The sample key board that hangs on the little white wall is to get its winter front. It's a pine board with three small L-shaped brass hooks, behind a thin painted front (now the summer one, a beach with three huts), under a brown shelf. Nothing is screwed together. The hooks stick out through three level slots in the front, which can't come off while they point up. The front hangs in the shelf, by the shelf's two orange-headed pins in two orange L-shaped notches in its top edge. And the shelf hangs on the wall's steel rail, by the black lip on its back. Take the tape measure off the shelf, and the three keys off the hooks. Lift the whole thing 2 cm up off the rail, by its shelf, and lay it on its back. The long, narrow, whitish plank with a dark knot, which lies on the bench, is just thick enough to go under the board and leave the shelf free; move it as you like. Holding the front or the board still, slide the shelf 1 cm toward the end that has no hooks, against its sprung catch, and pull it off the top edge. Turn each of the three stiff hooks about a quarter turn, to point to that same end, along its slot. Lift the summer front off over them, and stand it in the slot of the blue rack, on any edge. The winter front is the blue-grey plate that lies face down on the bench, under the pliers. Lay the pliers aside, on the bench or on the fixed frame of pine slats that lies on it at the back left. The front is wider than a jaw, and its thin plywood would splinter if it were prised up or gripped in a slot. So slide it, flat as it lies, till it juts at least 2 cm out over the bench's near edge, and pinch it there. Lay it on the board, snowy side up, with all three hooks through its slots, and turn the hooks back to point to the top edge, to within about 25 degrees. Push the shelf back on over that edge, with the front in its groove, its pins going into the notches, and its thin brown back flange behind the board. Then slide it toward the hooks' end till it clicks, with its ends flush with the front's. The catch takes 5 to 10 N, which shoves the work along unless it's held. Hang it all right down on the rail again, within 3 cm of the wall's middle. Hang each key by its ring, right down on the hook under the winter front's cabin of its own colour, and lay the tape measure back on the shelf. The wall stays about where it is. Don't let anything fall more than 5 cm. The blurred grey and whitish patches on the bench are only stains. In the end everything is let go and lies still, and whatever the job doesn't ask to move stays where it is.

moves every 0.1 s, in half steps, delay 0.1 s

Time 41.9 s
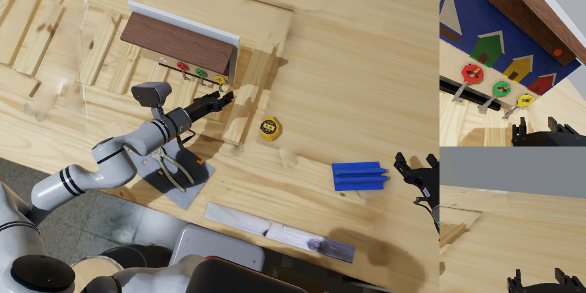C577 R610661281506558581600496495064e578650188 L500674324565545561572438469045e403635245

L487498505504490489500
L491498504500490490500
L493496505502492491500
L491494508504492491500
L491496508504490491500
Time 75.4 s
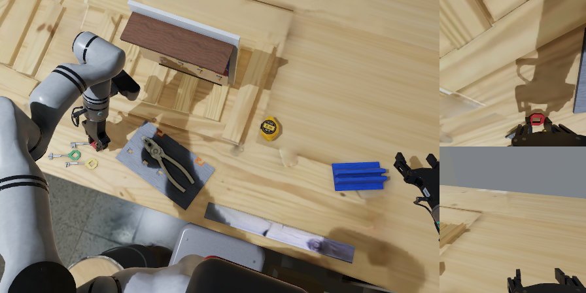C577 R610661281506558581600496495064e578650188 L411696295466587465570500429028e418609278

L500502500500500502517
L500502500500500502517
L500500500500500500513
hold
hold
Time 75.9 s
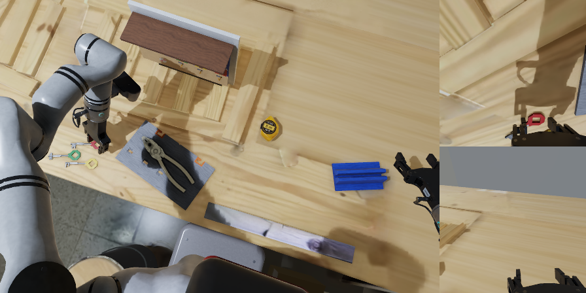C577 R610661281506558581600496495064e577650188 L411697295465587465570500429043e418610278

hold
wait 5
R472512493502496510460 L504486501502498498500
R444522484502494522460 L509470502501496494500
R437528479503494526467 L507464503501494494500
R437524479503494524486 L514472508504490489487
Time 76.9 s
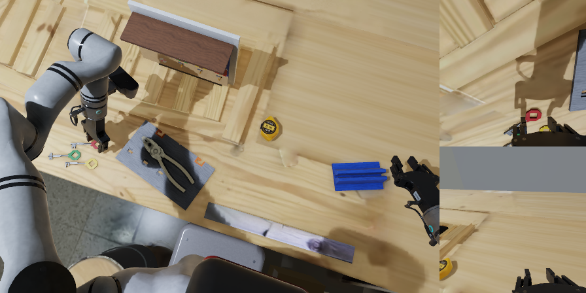C577 R603664279499557582600506498029e574651186 L412693295469588465572498431043e416608277

R435526478503494526495e473506456 L522480510507484482487
R437522477503494524500e479502451 L520484508507484482491
R444524472501496524500 L518484511507484482500
R438520471503496526500 L523484512506482480500
R436520472503494526500 L520486510506482480500
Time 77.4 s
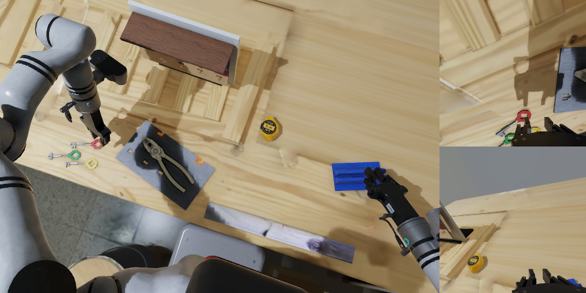C577 R587669273482553583596527503020e567653177 L418688297487593467580490440031e411604276

R438520471501496526500e472496450 L522486510506484480500
R437518467501496526500e475492442 L522484510506484480500
R446516463501498524500 L522484510505484481500
R446514463501498526500 L522484510505482481500
R438512463501498528500 L525484512506482480500
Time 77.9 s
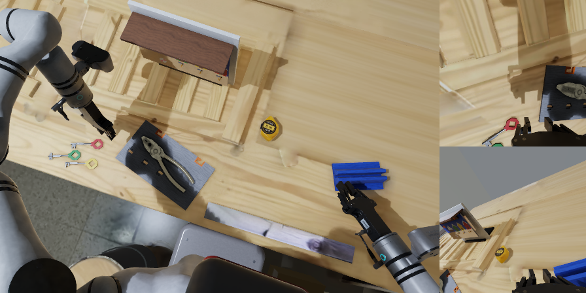C577 R571673265468546582588547508020e558652168 L424684300509595471585477452031e406602272

R442512464501498526500e469484453 L520486510507484482500
R442510462501498526500e473480446 L520484510505484481500
R451512454499502527500 L523484512504482479500
R449510459501502524500 L523484512505482481500
R445506459501500526500e467478464 L521484512505482481500
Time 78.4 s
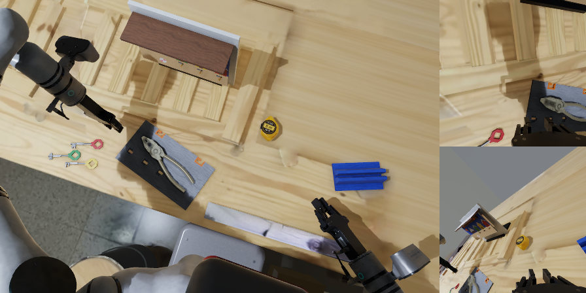C577 R556676256457537582575566510020e549649159 L430680303530593479586464464031e400603268

R445506457499500529500e473472456 L523482514506484480500
R455510454499502525500 L521484512505484481500
R453508454499502525500 L521484512505484481500
R446504453499502529500e469472467 L523484514504482479500
R449504457499504527500e479468463 L523486512505484481500
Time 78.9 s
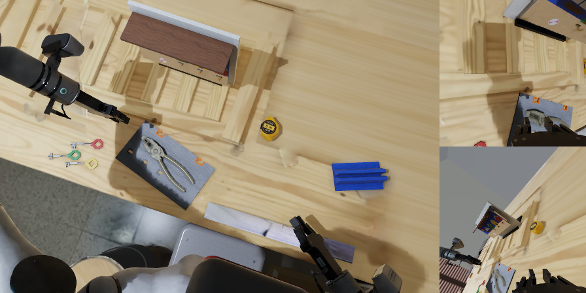C577 R542677245449525582557581511020e540644152 L436675307549587490583450474031e396604263

R457510453497506525500 L523486512504484479500
R452510452497504525500 L523482514504482477500
R453508458499504525500 L521486512503484481500
R452510460497506525500e491474475 L523484514505484481500
R448516461495508527500e497474472 L525482516504482477500e495534474
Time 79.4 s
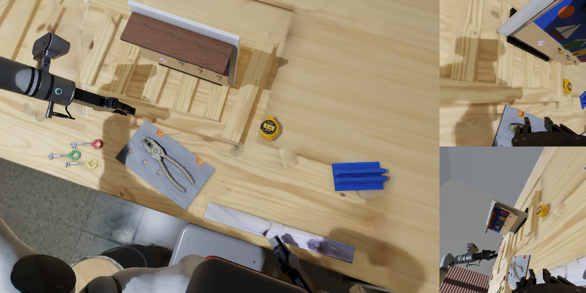C577 R529679234447514584538592508020e534638147 L442670311565576502576437484031e393608257

R458520459494506523500 L521486512502484479500e498532478
R455526468494508523500 L522488510502486479500
R448528475495510525500 L525480516504482477500
R452526483494510523500e502498498 L521484514502484479500
R452528493494512522500e504502499 L519486513504486479500
